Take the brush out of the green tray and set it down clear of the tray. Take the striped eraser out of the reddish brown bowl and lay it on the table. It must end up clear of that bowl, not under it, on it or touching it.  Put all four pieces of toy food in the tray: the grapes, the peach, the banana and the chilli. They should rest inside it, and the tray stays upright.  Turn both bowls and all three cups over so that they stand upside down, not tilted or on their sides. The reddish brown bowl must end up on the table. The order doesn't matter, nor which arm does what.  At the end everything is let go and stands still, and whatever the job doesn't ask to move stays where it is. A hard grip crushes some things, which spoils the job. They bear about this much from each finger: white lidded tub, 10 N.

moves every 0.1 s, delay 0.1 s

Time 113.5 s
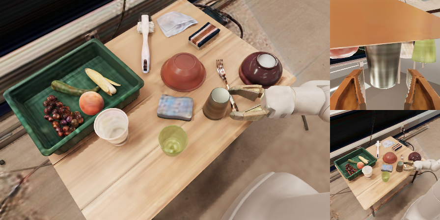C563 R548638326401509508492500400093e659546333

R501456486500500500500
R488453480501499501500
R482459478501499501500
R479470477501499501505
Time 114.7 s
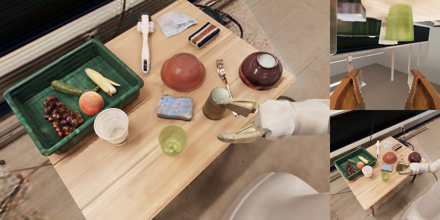C563 R530622303400508506494502400099e659551332

R482526485498499501500
R490517490
R492516492
R491517495
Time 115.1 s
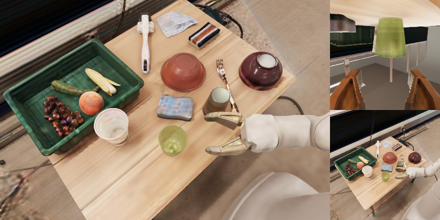C563 R524630298400507505495501400099e653566338

R491518492
R495511495499499500500
R495509496
R494509498
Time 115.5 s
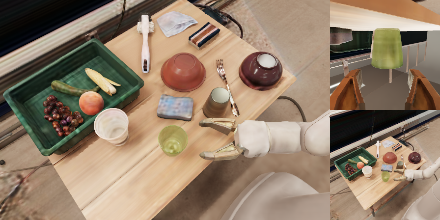C563 R521635296400507504496500400099e649574341

R494509497
R496508498
R497507498
R497506498
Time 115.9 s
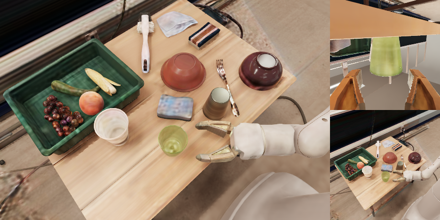C563 R519638296400507504496500400099e647578342

R497505498
R497505498
R497505499500499501500
R498503499
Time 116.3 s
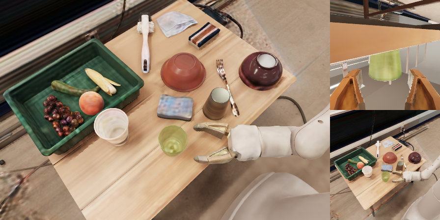C563 R518640295400507504496500400099e646580343

R500503499
hold
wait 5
R489502500
R481504501
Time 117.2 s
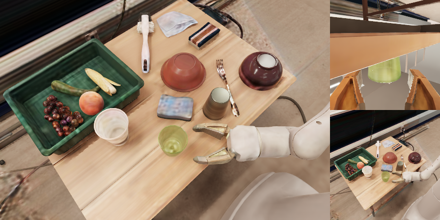C563 R517641295400506503497500400099e645582343

R480503500
R489502499
R491501499
R490502501
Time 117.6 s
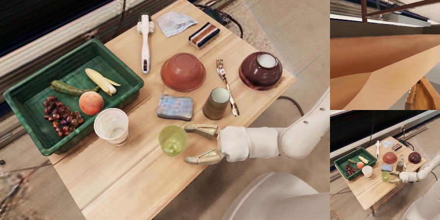C563 R511642295400506503497500400099e639585345

R489501501
R491501500
R493501500
R494501500
